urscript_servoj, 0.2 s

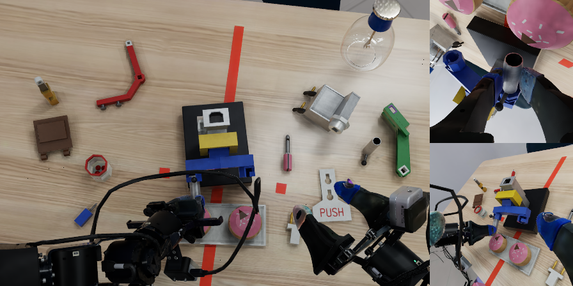R joints -51 60 11 113 73 34 2, 221 -145 243, 65 73 -22, 53 -64 -55, 90. L joints -19 -37 80 102 81 -40 21, 234 30 73, 63 -32 -71, -7 88 -46, 17. Camera 60 -25 895, 32 4 -95, 12 -99 0
servoj([-0.8940, 1.0508, 0.1986, 1.9636, 1.2661, 0.5962, 0.0345]) # right
rq_move(3) # right
servoj([-0.3306, -0.6437, 1.4036, 1.7717, 1.4196, -0.6969, 0.3665]) # left
rq_move(209) # left

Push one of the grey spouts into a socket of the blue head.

rq_move(1) # right
servoj([-0.3507, -0.6494, 1.3974, 1.7742, 1.4084, -0.7000, 0.3403]) # left
rq_move(252) # left
